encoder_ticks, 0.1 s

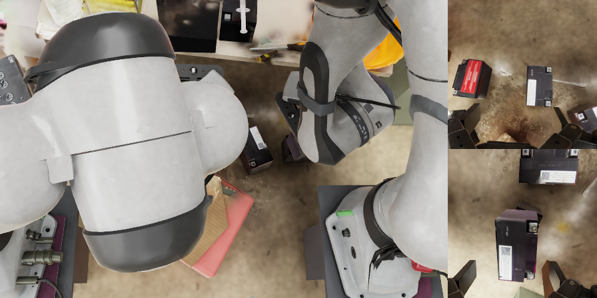R joints 37 45 -15 -162 -7 202 -82, 251 -301 215, -2 -15 -99, 92 39 -8, 88. L joints 85 -49 -154 -144 -17 193 -62, 289 13 243, 40 4 -91, 0 -100 -5, 88. Camera -108 6 1216, 29 -7 -95, -2 -100 7
2466,2561,1878,205,1969,4341,1111,88,3010,1486,295,408,1849,4249,1347,88

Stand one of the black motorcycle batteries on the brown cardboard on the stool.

2467,2559,1878,204,1969,4341,1110,88,3064,1387,255,500,1855,4284,1327,88
